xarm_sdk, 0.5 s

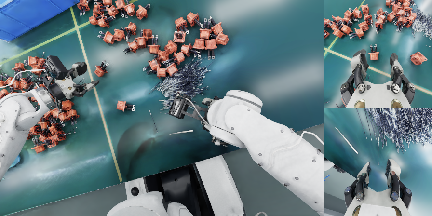R 238 -286 46, 18 20 -96, 76 -65 0, 45. L 498 47 75, 32 -81 -50, -93 -36 -1, 64. Camera 209 -269 713, 14 17 -98, -32 -93 -21
right.set_servo_cartesian([238.0, -285.6, 45.9, 179.8, -15.3, 49.3])
right.set_gripper_position(319)
left.set_servo_cartesian([498.2, 47.1, 74.8, -179.4, -60.2, -69.4])
left.set_gripper_position(449)

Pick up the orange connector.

right.set_servo_cartesian([238.1, -285.4, 46.1, 179.7, -15.3, 49.3])
right.set_gripper_position(317)
left.set_servo_cartesian([510.8, 56.4, 68.1, -179.1, -60.1, -65.1])
left.set_gripper_position(457)
